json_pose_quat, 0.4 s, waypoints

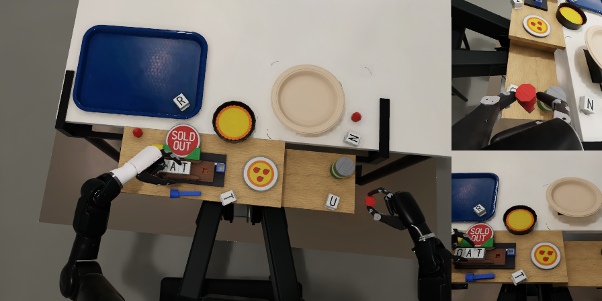R 370 -328 119, 17 71 -68, 96 2 26, 24, tips 0 100 182, 1 140 180, -8 100 123, -30 101 120, -51 110 120. L 398 218 100, -20 -86 -47, 98 -19 -7, 48, tips 13 98 187, 12 162 185, 14 106 127, 37 110 123, 59 116 121. Camera 226 54 1233, 22 2 -98, 9 -100 0
{"right": {"position": [0.370, -0.328, 0.119], "rotation": [0.184, -0.606, -0.689, -0.353], "gripper": 0.024, "thumb": [0.000, 0.100, 0.182], "index": [0.001, 0.140, 0.180], "middle": [-0.008, 0.100, 0.123], "ring": [-0.030, 0.101, 0.120], "little": [-0.051, 0.110, 0.120]}, "left": {"position": [0.398, 0.218, 0.100], "rotation": [0.305, 0.648, 0.560, -0.416], "gripper": 0.048, "thumb": [0.013, 0.098, 0.187], "index": [0.012, 0.162, 0.185], "middle": [0.014, 0.106, 0.127], "ring": [0.037, 0.110, 0.123], "little": [0.059, 0.116, 0.121]}}

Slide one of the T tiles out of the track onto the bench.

{"right": {"position": [0.371, -0.328, 0.119], "gripper": 0.009, "thumb": [0.000, 0.099, 0.182], "index": [0.001, 0.141, 0.180]}, "left": {"position": [0.421, 0.205, 0.081], "rotation": [0.209, 0.689, 0.653, -0.234]}}
